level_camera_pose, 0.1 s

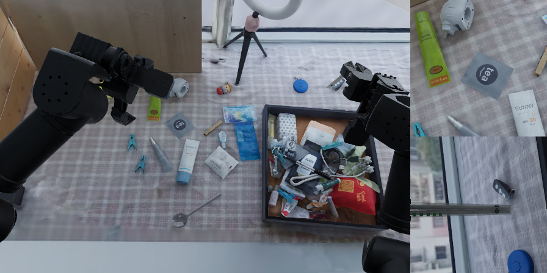R 415 661 517, 22 53 82, -97 -1 26, 12. L -153 664 418, 6 95 32, -37 32 -87, 108. Camera 863, 1 91 42, 100 -2 0
R604665379522553582403499526012 L462666354506595532463532413108

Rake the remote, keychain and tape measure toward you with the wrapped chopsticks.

R605662379523553582404500527000
